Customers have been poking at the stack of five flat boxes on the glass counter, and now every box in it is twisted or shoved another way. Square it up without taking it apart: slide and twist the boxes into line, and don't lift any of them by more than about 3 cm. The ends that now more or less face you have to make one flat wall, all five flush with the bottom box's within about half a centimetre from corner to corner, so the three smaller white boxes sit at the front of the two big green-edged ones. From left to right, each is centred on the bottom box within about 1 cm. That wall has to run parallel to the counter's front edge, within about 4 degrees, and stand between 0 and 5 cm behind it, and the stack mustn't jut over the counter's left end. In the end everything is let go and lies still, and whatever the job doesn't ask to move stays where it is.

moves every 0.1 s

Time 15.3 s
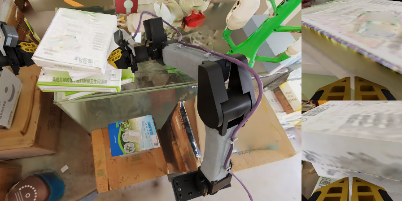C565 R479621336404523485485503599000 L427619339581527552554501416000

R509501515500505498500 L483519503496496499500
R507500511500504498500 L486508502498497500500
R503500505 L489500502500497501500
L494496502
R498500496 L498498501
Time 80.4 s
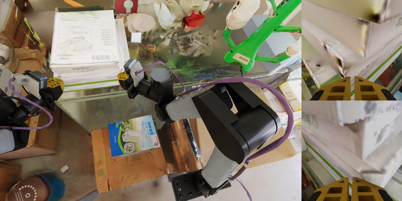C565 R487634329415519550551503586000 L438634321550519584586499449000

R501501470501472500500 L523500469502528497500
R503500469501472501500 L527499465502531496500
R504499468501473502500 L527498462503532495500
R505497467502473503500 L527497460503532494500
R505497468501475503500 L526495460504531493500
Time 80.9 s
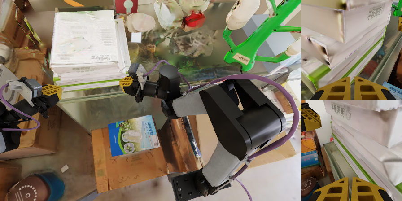C565 R489634322405518525526504597000 L439635313566517573574500433000

R505497469500477504500 L525494460503529492500
R500480478501483506500 L528477471505525492500
R495463487502488508500 L531460481507522493500
R492454490503490509500 L534451487508520493500
R491448490504491510500 L535442489511519494500
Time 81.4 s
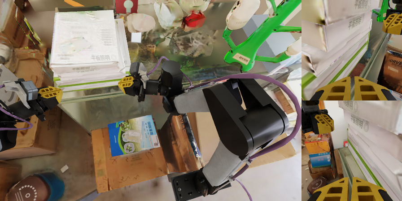C565 R488628319401512511512505599000 L442630310575511565565497424000

R491446488506492510500 L535442488511519495500
R491446488507493510500 L532446487510517496500
R493461492505496507500 L523463489506512497500
R496475496504500505500 L518477489504509498500
R499486499502502502500 L514488490502506499500
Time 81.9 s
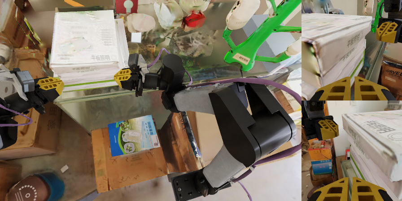C565 R485619319401506509509503600000 L446619312578505562562499422000

R500491501502504501500 L512492492501505499500
R500493502501505501500 L512494492501504500500
R500495503501506501500 L512496493500504500500
R500495501501504501500 L513496491501505500500
R499495501501505501500 L515496492501505500500
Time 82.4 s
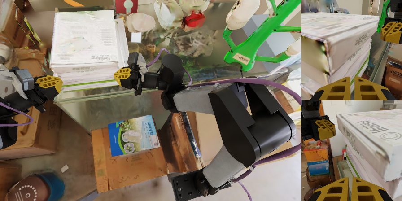C565 R485619321401506514514503599000 L445620314575505566567499425000

R498495502501506501500 L517496494500504499500
R498495501501505501500 L518495492501505499500
R499494499501503501500 L517495490501507499500
R501494498 L516495488501508499500
R501494497 L516496487501508499500
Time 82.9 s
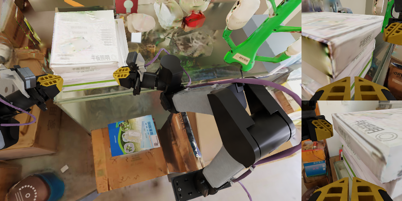C565 R484619322402507517517503598000 L445620315572506569569498427000

R501494497 L516495487501508499500
R501494497 L516495487501509499500
R501494496 L515496488501508500500
R501494496 L512495489501507500500
R501495496 L509495491502506500500
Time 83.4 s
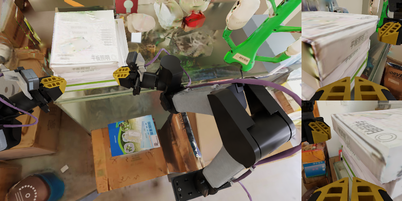C565 R484619321402506518518503598000 L448620313575505566566497425000

R501496497 L505494494502504500500
R501497498 L503496497
R501498499 L501498498
hold
hold
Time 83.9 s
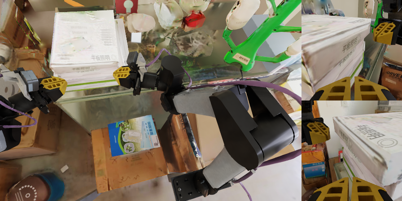C565 R485618321402505518518502598000 L449619312577504563563499423000

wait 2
R499501505500504500500 L498500507499495500500
R498501510500508500500 L496500513499490501500
R497501511500510500500 L495499516500488501500
R496501510499510500500 L494499518500487500500
R498500510499509500500 L492500518499486500500
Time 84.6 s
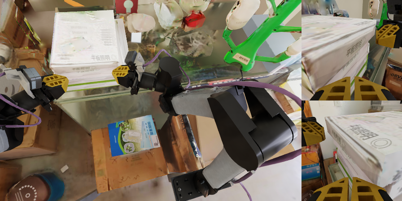C565 R483618323404506526526502597000 L450618315574505568568499426000

R499499512500509500500 L491500518499486500500
R500499512500510500500 L490500517500486500500
R499498512500510500500 L490500517500486500500
R500498514500511500500 L492500516501487501500
R502498516500512501500 L494500514500489501500
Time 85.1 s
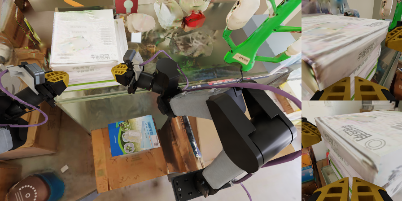C565 R483618326406506534535502594000 L449618319566505575575499434000

R503498517500512501500 L494500513500489501500
R504498518501513501500 L494500512500489500500
R504498518501513500500 L493500513500489500500
R504498518501514500500 L493499513500489500500
R504500516501513500500 L490501513500488501500
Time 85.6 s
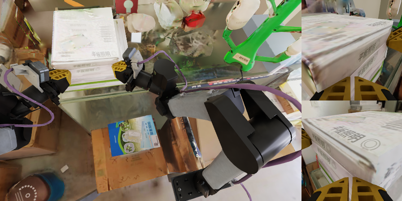C565 R483618330411506546546502589000 L450618321561506579579498439000

R504501515500512499500 L487502512500488501500
R505501513500510499500 L485503511499488501500
R502501511500510499500 L486503512499488501500
R499501508500509499500 L487503513499487501500
R499501507500508500500 L487502512499488501500
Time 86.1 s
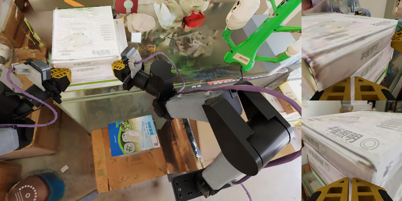C565 R482618331416507553553501585000 L450619323557506582582499443000

R501501506500506500500 L488502510499490501500
R502501506500504500500 L488502508499491501500
R503501506500503500500 L488502508499492500500
R503501506 L489502507499492500500
R503501506 L489502507499492501500
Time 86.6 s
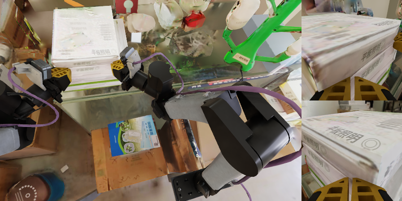C565 R482618332417507555555501583000 L449619323555506583584499445000

R502501505 L489502507499493501500
R501501504 L491502506499494500500
R500501502 L493502504499496500500
L495502503
L496502502
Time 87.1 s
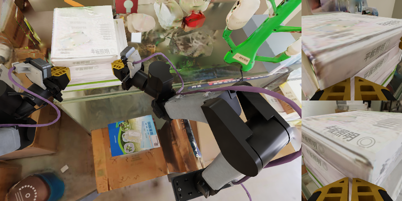C565 R483618332418507557557501582000 L448619324551507586586499449000

L497501502
L498501501
L498501501
L498501501
hold
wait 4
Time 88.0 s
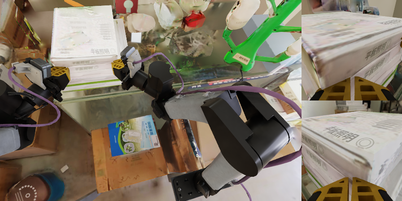C565 R483618333418506557557501582000 L448619325550507586586499450000

hold
hold
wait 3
R506496488501499501500 L500496486502501501500
R513492476502499501500 L499493471504502501500
R516490471503499502500 L500492465504503501500
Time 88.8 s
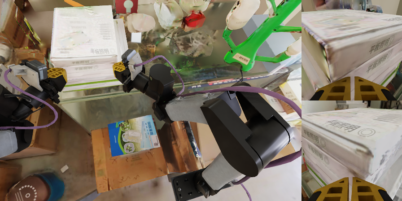C565 R484621330418508557557502582000 L444620322547509588588498453000

R524485467503498502500 L503491457503506501500
R529480469504497502500 L506490455503509501500
R532485469501497501540 L504492453501511501540
R531491473499496499540 L505496456499513500540
R526498475497496498540 L508500461498514500540
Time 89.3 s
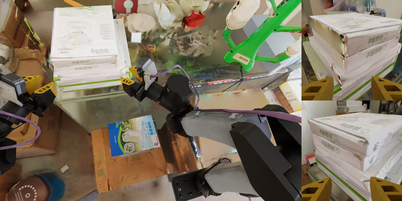C565 R494616322418506557558501582039 L437616311543508590590498457038

R516505480496495497521 L515505470498514500521
R512505483496496497513 L516504475499512500513
R511503486498497498500 L515502479500511500500
R514500486 L512498479501509500500
R513497487500498499500 L511497481501509501500
